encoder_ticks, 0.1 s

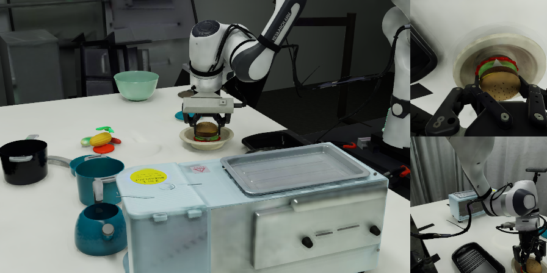R joints -5 30 -17 -115 -20 140 115, 517 -280 45, -18 -31 -93, 86 -51 0, 66. Camera 1199 965 578, -45 -82 -36, -88 48 0
1986,2393,1851,734,1822,3638,3355,66

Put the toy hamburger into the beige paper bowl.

1986,2393,1851,735,1822,3638,3355,32
